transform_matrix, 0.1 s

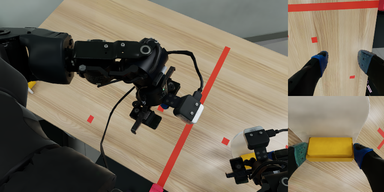R 270 -196 56, 46 3 -89, 59 -76 28, 63. L 219 69 171, 0 -21 -98, -100 3 0, 44. Camera 44 14 675, 36 20 -91, 48 -88 0
right matrix: 0.663 0.591 0.459 0.270 0.654 -0.756 0.028 -0.196 0.363 0.282 -0.888 0.056; gripper: 0.063
left matrix: -0.032 -0.999 -0.004 0.219 -0.977 0.032 -0.210 0.069 0.210 -0.003 -0.978 0.171; gripper: 0.044

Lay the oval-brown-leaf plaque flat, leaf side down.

right matrix: 0.630 0.682 0.371 0.275 0.742 -0.669 -0.031 -0.198 0.227 0.295 -0.928 0.058; gripper: 0.022
left matrix: -0.032 -0.999 -0.003 0.219 -0.977 0.032 -0.210 0.069 0.210 -0.003 -0.978 0.171; gripper: 0.045
